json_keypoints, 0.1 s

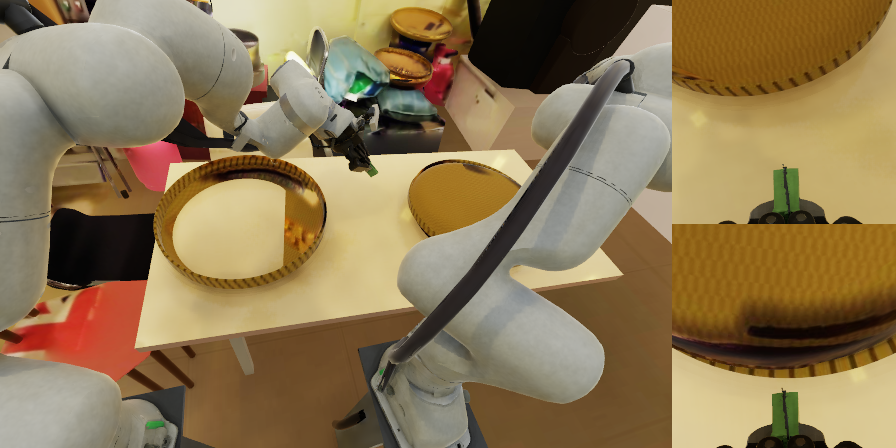R 395 -868 154, -1 25 -97, 100 -4 -2, 0. L 488 -313 163, -27 -69 -67, -93 36 1, 0. Camera -107 -3 713, 60 -23 -77, -23 -97 11
{"right": {"points": [396.1, -898.0, 270.8, 385.3, -868.0, 154.6, 405.5, -868.8, 154.3]}, "left": {"points": [520.1, -229.9, 243.0, 478.2, -309.3, 162.7, 497.0, -316.5, 162.5]}}

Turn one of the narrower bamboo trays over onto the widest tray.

{"right": {"points": [407.9, -906.9, 271.8, 397.7, -877.1, 155.6, 417.9, -877.6, 155.4]}, "left": {"points": [523.8, -248.0, 230.1, 483.4, -327.9, 149.6, 502.4, -334.8, 149.5]}}
